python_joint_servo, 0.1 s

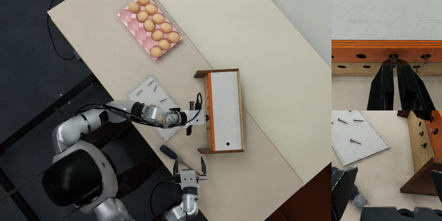R joints -7 -48 -10 -16 23 23 56, 282 -163 113, 50 71 -49, 85 -50 16, 82. L joints -68 8 -32 25 -50 52 22, 417 -72 107, 71 -44 -55, -52 -86 1, 5. Camera 288 -3 1221, 2 3 -100, 83 -56 0
right.servo_j([-0.118, -0.837, -0.175, -0.286, 0.406, 0.402, 0.985])
right.gripper.move(0.082)
left.servo_j([-1.188, 0.148, -0.561, 0.442, -0.868, 0.905, 0.380])
left.gripper.move(0.005)

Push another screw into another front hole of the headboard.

left.servo_j([-1.194, 0.146, -0.564, 0.456, -0.862, 0.901, 0.379])
left.gripper.move(0.000)
